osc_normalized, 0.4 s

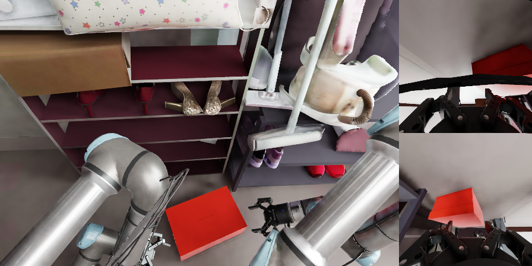R 334 -292 149, 8 83 -56, -100 10 1, 87. L 220 60 148, -21 -76 -62, 97 -26 0, 87. Camera 76 0 1121, 59 -10 -80, -11 -99 5

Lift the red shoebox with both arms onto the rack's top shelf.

[0.000, 0.000, 0.000, 0.000, 0.000, 0.000, -1.00, 0.002, -0.001, 0.003, 0.000, 0.000, 0.000, -1.00]
